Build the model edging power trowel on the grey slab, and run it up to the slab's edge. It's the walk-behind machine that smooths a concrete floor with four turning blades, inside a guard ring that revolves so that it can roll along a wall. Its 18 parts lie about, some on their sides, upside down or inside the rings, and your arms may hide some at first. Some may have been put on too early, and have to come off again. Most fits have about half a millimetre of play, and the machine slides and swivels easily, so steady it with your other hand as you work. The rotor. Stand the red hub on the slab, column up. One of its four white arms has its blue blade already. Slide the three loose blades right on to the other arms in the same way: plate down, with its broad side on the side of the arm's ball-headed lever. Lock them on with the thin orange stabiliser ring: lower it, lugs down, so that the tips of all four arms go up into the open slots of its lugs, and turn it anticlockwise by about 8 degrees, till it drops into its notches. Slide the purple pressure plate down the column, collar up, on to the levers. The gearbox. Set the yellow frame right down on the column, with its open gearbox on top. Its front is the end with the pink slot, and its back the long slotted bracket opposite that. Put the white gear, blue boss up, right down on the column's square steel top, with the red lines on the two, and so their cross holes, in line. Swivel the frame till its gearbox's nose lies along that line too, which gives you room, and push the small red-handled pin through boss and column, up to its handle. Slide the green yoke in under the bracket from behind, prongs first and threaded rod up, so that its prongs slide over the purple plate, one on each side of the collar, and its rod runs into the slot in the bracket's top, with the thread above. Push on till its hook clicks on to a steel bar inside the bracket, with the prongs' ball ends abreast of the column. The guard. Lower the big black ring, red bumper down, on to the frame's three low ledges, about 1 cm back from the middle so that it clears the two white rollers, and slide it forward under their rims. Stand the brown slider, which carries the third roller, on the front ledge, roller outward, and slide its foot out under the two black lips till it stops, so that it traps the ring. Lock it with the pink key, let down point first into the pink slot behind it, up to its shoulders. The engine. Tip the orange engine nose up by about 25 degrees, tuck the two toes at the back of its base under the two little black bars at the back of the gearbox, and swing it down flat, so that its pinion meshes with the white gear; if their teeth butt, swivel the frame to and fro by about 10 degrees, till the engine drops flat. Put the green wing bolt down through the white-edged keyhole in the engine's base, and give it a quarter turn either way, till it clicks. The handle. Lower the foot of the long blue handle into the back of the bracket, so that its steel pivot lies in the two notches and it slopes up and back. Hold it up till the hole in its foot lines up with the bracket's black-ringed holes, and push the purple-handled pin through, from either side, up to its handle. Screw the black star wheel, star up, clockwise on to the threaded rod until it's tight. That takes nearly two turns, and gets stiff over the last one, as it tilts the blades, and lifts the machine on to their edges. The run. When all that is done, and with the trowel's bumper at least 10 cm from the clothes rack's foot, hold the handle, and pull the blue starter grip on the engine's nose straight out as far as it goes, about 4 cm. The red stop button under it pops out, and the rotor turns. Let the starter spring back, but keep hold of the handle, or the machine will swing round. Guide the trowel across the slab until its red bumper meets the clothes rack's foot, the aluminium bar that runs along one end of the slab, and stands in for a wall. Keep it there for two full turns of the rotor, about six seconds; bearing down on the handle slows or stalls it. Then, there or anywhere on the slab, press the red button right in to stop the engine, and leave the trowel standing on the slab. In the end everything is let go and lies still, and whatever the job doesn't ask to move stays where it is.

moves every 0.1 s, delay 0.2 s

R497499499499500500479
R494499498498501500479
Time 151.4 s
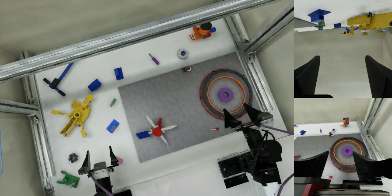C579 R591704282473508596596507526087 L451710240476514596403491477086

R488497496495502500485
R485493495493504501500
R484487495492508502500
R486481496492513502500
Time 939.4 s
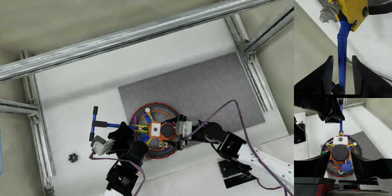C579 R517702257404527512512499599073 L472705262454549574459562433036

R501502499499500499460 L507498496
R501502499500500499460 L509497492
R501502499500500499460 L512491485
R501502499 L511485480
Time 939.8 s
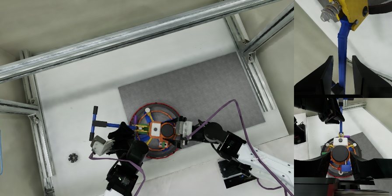C579 R517701257404526512512499599062 L472704262454550573459562433036

R501502499 L501475477499496497528
R501502499 L489468476498491495528
R501502500 L475467478495486492520
R501502500 L467470477493484490500
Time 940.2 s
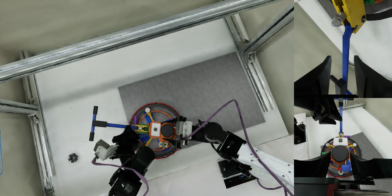C579 R517701257404526512512499599062 L477699258458552574461563433053

R501502500 L470483479491487492500
R501502500 L468489478489486490500
R501502499 L470491476488487487500
R501502499 L466491476487485484500
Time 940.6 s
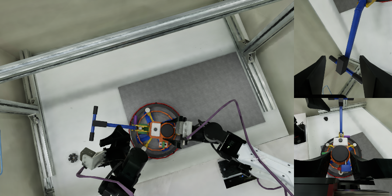C579 R517701257404526512512499599062 L470686254453557567477566428064

R501502500 L465492475487484482500
R501502499 L467499474487485481500
R501502499 L470505474487485480500
L473513475487486479500
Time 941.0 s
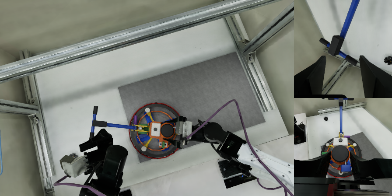C579 R517701257404526512512499599062 L457681250451569553501562421064

R501502499 L475516476488486479500
L476522478489487479500
L477527480489488479500
L478533483489489479500
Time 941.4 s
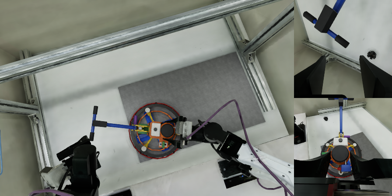C579 R517701257404526512512498599062 L445682243456582537529552420064

L480538485489490479500
L490535489491495483500
L491539489492496484500
L490540490493496484500
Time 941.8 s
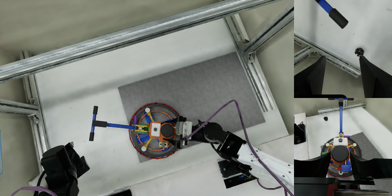C579 R517701257404526512512498599062 L434688238465591522552539424064

L488539491494494485500
L484543492494493485500
L486544494496494486500
L485545494496494486500
